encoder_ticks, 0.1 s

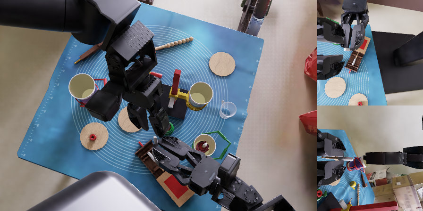R joints -11 -48 62 -106 -40 -6 24, 261 53 185, 16 96 -21, 93 -22 -29, 9. L joints -91 47 -113 -101 -5 -45 -53, 284 86 241, -35 -33 -87, 2 93 -36, 26. Camera 165 10 941, 25 12 -96, 43 -90 0
1921,1504,2753,841,1594,1982,2324,9,1008,2578,762,896,1988,1538,1448,26

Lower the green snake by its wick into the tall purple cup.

1960,1522,2726,867,1609,1932,2345,0,1008,2578,762,896,1989,1538,1448,26
